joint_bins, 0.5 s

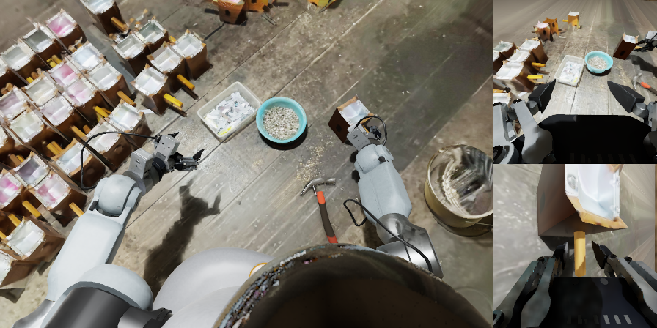R joints -18 85 -9 19 -21 -14 -6, 709 -210 85, 67 -3 -74, 62 -52 59, 45. L joints 90 -60 -42 -107 -23 21 18, 420 327 285, 79 -22 -57, -27 -96 0, 92. Camera 106 56 1236, 30 9 -95, 30 -96 0

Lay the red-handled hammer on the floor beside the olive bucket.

88 94 128 231 131 79 110 129 128 128 128 128 128 128 128 255
